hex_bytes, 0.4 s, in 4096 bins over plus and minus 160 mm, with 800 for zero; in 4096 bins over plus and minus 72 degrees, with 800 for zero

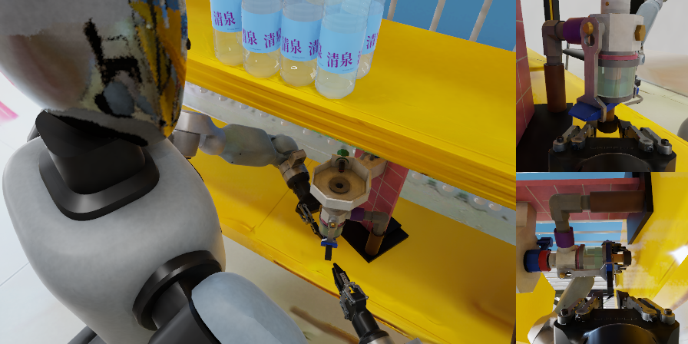R 188 855 511, -32 -1 95, -2 100 0, 19. L 189 893 633, 39 25 -89, -92 -1 -40, 30. Camera 924, 0 71 70, 100 0 0

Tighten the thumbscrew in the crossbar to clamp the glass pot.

800800800800800800CF18008008008058007FFC4C
